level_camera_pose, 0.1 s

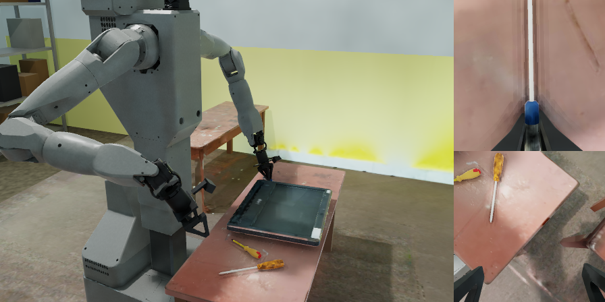R -77 606 1036, 51 84 19, 36 0 -93, 89. L 221 878 1987, 32 90 -29, -67 0 -74, 13. Base. Camera 893, 0 34 94, 100 0 0
R481652509551584519536500407089 L555720747532590471433500426013 B500500500

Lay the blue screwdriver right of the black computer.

L555718746532590471433500426000
